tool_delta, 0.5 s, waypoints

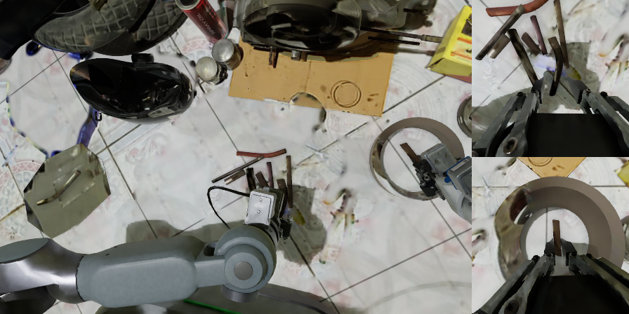R 198 849 17, -25 90 36, 82 0 58, 14. L -108 819 -106, 3 99 10, 98 -1 -18, 45. Camera 864, -24 97 3, 97 24 0

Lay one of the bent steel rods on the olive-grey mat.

R504499493500500500515 L502499528500501499501
